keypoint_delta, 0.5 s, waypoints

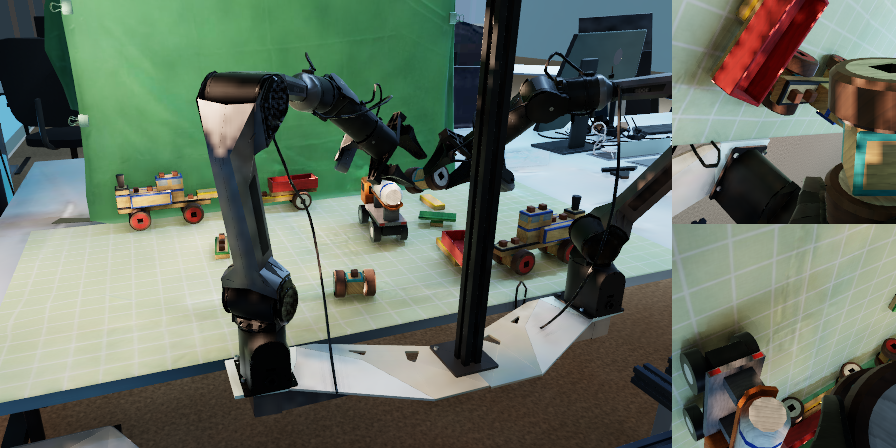R 193 282 978, -66 68 33, -75 -54 -38, 51. L 140 269 985, 71 63 31, 37 -71 60, 54. Camera 499, 0 36 93, 100 0 0

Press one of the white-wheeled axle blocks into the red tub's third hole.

R500500500492493496509506505 L521517508499499503503498500
